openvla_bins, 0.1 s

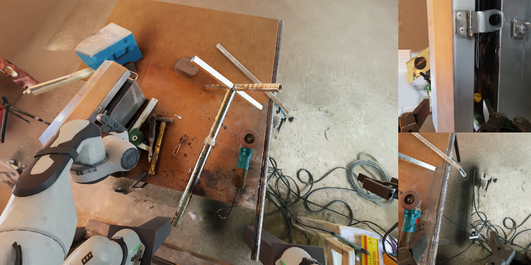R 508 133 492, 5 -18 98, 99 12 -3, 88. L -483 -3 713, -78 -23 58, 42 48 77, 78. Camera 934, -3 -33 -94

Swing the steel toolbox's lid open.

128 128 128 128 128 128 255 121 126 133 128 128 128 228
